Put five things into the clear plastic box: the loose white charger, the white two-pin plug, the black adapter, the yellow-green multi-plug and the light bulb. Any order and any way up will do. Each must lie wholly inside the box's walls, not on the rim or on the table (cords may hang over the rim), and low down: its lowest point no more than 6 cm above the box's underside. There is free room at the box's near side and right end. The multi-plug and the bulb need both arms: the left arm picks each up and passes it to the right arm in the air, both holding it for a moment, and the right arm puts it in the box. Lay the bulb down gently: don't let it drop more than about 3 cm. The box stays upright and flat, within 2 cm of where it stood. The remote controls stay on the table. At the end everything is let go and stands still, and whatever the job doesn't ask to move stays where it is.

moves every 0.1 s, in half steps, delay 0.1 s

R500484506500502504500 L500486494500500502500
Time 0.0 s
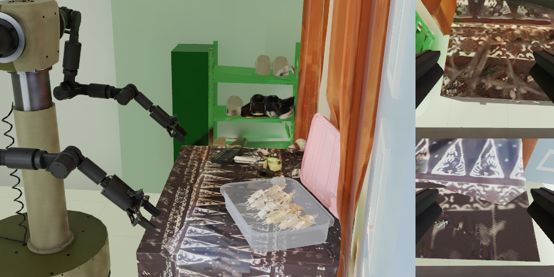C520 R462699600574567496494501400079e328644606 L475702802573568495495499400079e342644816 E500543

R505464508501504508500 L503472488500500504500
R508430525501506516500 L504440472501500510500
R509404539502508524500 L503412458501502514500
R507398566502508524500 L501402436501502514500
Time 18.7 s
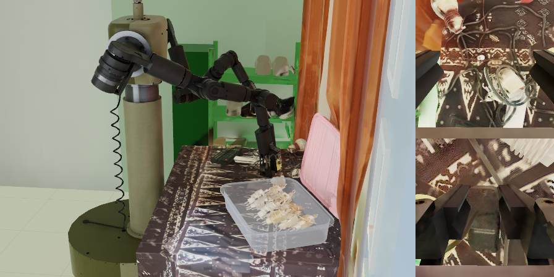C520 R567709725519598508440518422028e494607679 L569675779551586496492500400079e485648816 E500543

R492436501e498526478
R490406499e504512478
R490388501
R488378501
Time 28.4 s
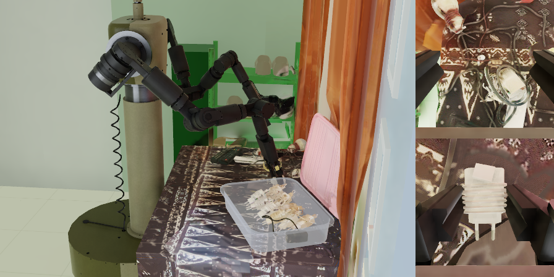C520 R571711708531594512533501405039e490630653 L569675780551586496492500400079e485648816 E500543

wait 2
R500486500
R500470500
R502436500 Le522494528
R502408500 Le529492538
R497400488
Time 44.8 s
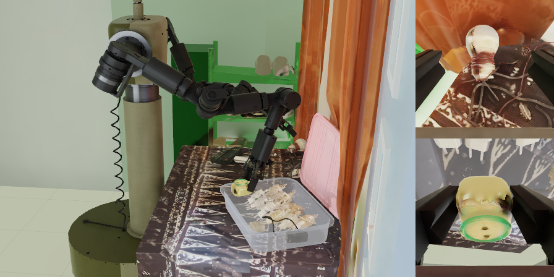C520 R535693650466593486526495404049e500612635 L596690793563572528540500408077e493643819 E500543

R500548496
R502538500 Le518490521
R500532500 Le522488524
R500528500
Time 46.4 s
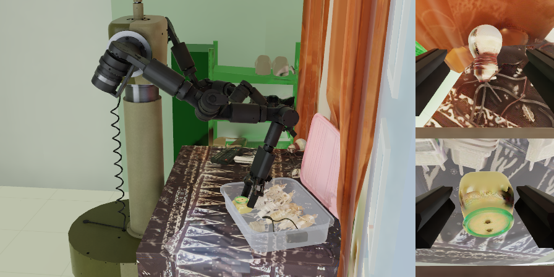C520 R535706648466593485526494404061e499615638 L596691794563572529541501409068e496641822 E500543

hold
hold
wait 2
L506518504
L513536507498498500500
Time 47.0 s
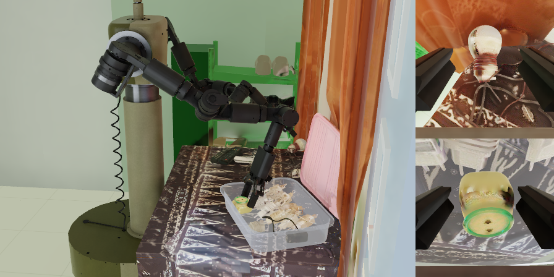C520 R535706648466593485526494404062e499615638 L596691794563572528541500409061e496641822 E500543

L517550509
L519558511500498498500
R500490500 L517550509e512492505
R500478500 L512538505e514490505
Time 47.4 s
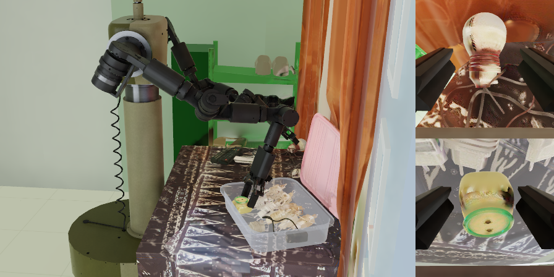C520 R535705649466593485526494404062e499615638 L600702796563572529542499409061e496641822 E500543

R498450500 L510532505
R498426502 L508530503
R500420502 L504516502
R500420502
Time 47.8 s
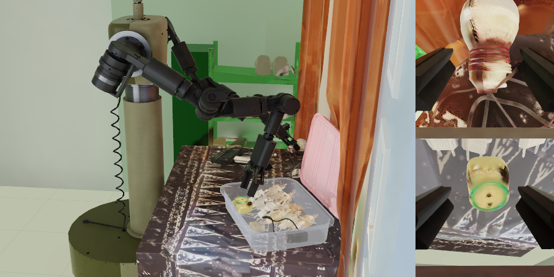C520 R535693650466593485527495404062e500613635 L601709798563572530543500410061e498640823 E500543

R500444502
R500468500
R500486500
hold
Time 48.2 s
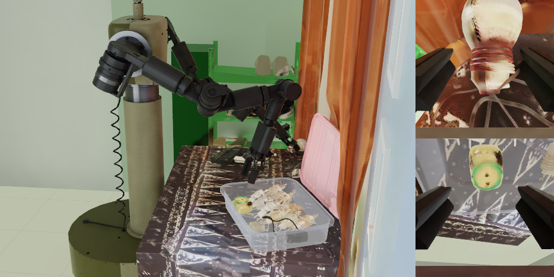C520 R535683650466593485527494404062e501610633 L601710798563572530543500410061e498640823 E500543

hold
hold
L500500500500500500493
L500500500500500500493
L500500500500500500487
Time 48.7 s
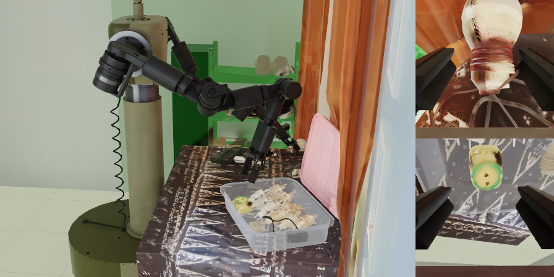C520 R535682650466593485527494404062e501609633 L601709798563572530543500410057e498640823 E500543

L500500500500500500487
L500500500500500500487
L500500500500500500487
L500500500500500500493
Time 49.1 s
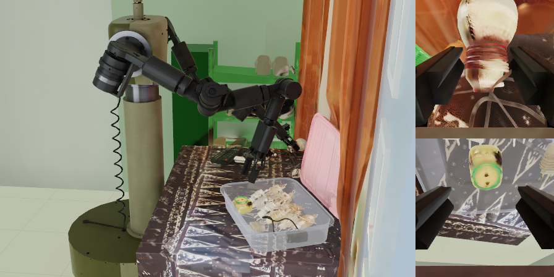C520 R535682650466593485527494404062e501609633 L602709798563572530543500410045e498640823 E500543

L500500500500500500493
L500502500500500500493
hold
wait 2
R500500500500500500516 L500484500
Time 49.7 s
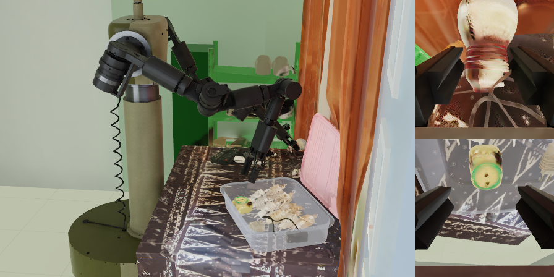C520 R535682650466593485527494404062e501609633 L602709798563572530543500410045e498640823 E500543

R500500500500500500516 L498466500
R500500500500500500512 L494434496
L489404493
R505492510500508496500 L475416462500516498490
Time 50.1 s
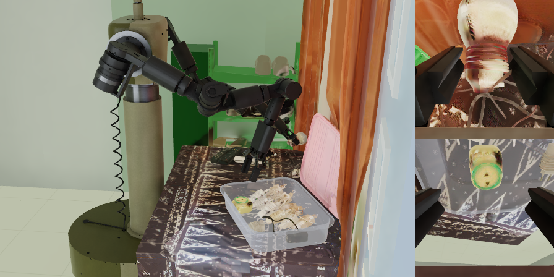C520 R535682650466593485527494404076e501609633 L600698796563572529542500409045e498640824 E500543

R510482519499518492500 L460436429500532498490
R521462542499534486500 L447468406500540498490
R531446562496550480500 L441486390498546496490
R538438573496556476500 L437490387498548496490
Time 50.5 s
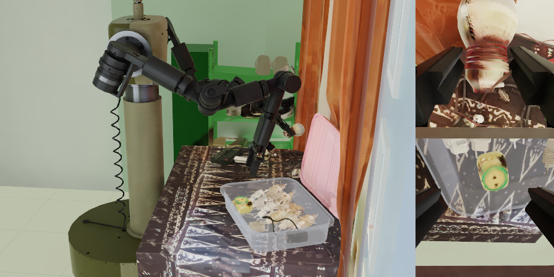C520 R538676656471595490504491400076e502608635 L592685779570570512518499402045e495643826 E500543

R540436577498558474500 L437490385500548496490e455534491
R536452569498548478500 L439490382500548496490e452534482
R531468558497538482500 L437492383498546498490
R538470573497540482500 L437490383498548496490
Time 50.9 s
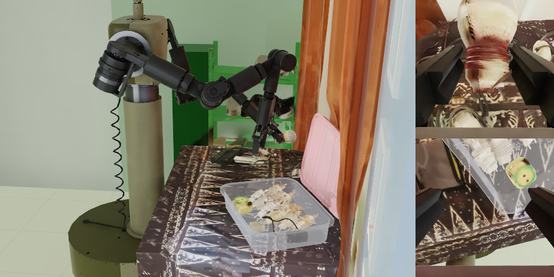C520 R546665671485599497462491408076e503606642 L578683754571569485481499402045e488649826 E500543

R545472593499542482500 L437488383498548496490e471516484
R550478600498542480500 L437490387500548496490e468516470
R552482604496542480500 L434488381496548498490
R536488575497530486500 L441488390498544498490
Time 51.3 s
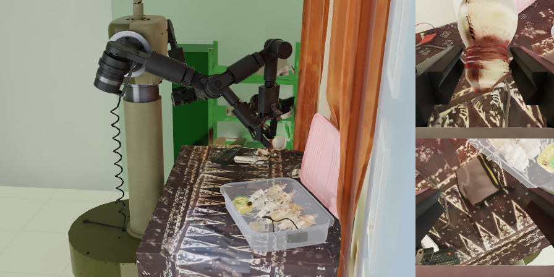C520 R556660690499600497432497427076e504600656 L564681729562566459446499416045e484651823 E500543

R522492546499516492500 L446488398500540496490e498496470
R512496521500508496500 L462492429498528498490e484502469
R502498506 L477496456496516500490
L490500481500508500490
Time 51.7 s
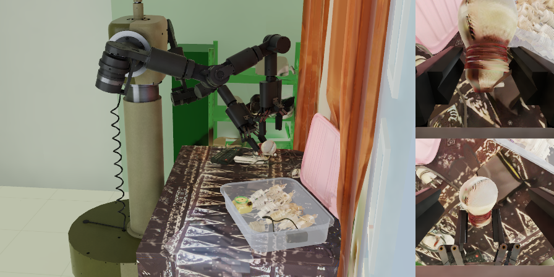C520 R561658700504600496424500435076e503595666 L554677709551564443426499433045e484650819 E500543

L498500496
hold
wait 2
R498518504
R496536506
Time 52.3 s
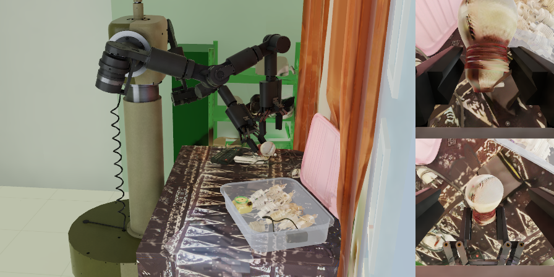C520 R561659700504600496424500435076e503596666 L554677708550564442424499434045e484649818 E500543

R494554506
R493564509
R494556506
R496544504
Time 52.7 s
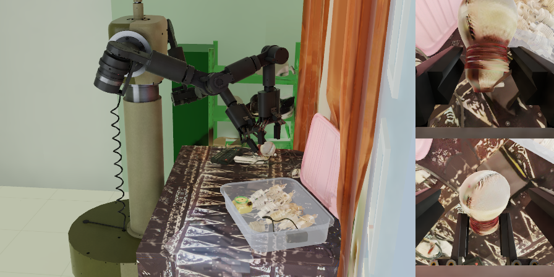C520 R560668701504600496424500435076e502601666 L554677708550564442424499434045e484649818 E500543

R496534502
R498532502
R500518500e502498496
R500504498e504492496
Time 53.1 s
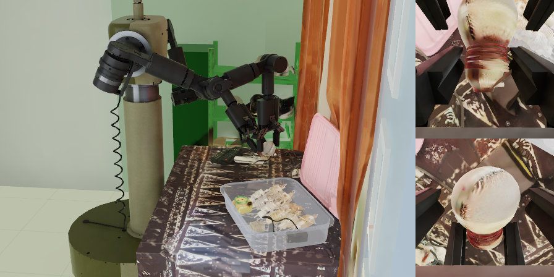C520 R559677702504600496424500435076e500605666 L554677708550564442424499435045e484649818 E500543

hold
hold
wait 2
R500500500498500500494
R500500500498500500494
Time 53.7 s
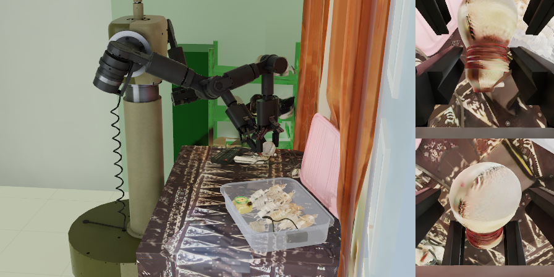C520 R559677702503600496424500435076e501605665 L554677708550564442424499435045e484649818 E500543

R500502500500500500494
R500502502500500500489
R500500500500500500489
R500500500500500500489
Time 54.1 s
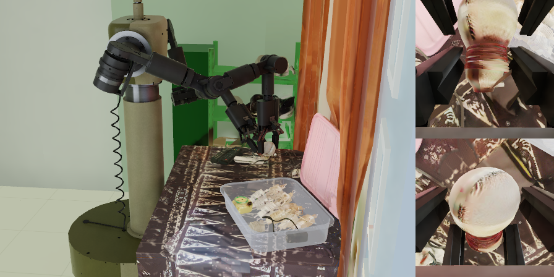C520 R559677702504600495424500435067e501605665 L554677708550564442424499435045e484649818 E500543

R500502500500500500489
R500500500500500500489
R500500500500500500489
R500502500500500500494
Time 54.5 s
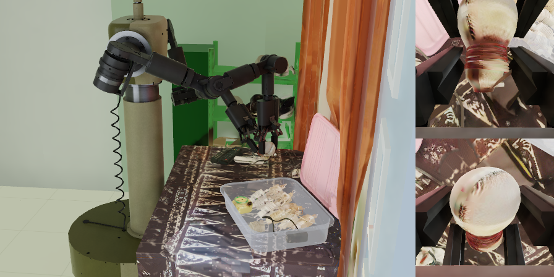C520 R559677702504600495425500434055e501605665 L554677708550564442424499435045e484649818 E500543

R500500500500500500494
R500500500500500500494
R500500500500500500504
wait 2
L500500500500500500522
